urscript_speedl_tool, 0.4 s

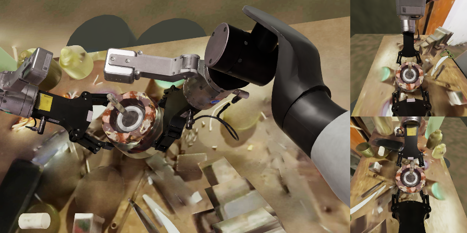R -253 662 367, -70 71 9, 13 0 99, 70. L -353 664 380, 70 70 -9, -12 0 -99, 70. Camera 715, -29 83 47, 95 33 0

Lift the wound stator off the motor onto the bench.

speedl(in_tool([0.036, 0.002, -0.025, 0.01, 0.04, -0.01]), a=5) # right
rq_move(23) # right
speedl(in_tool([0.035, -0.006, -0.024, 0.00, 0.03, 0.03]), a=5) # left
rq_move(22) # left
